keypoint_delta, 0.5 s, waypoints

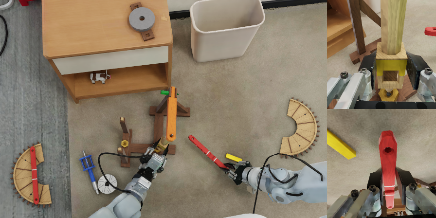R 226 1387 262, -53 76 36, -66 -11 -74, 18. L 0 1333 341, 41 35 84, 84 23 -50, 34. Camera 1443, 0 94 34, 100 0 0

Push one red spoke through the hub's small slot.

R451516489459489462489493484 L500500500472492517528507483
